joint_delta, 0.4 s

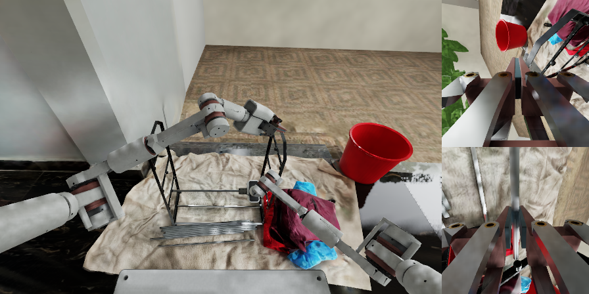R joints 136 -87 -143 -56 13 63 -45, 680 -130 157, 55 -2 -84, 84 1 55, 9. L joints -137 -99 155 -88 -27 60 74, 642 -195 582, 39 -72 -58, -27 51 -82, 0. Torso joints 84. Base. Camera 113 1 1029, 71 0 -71, 0 -100 0

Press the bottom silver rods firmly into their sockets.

R500500500500500500500497 L516475466532505501546500 B500500500
